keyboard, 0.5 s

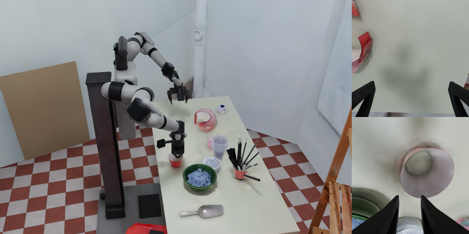R 11 1185 1370, 0 99 17, 1 -17 99, 26. L 18 1115 1796, 2 100 1, -99 2 -14, 89. Camera 1285, 0 56 83, 100 0 0

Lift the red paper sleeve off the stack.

R> a5 f6 s6 e1 x1
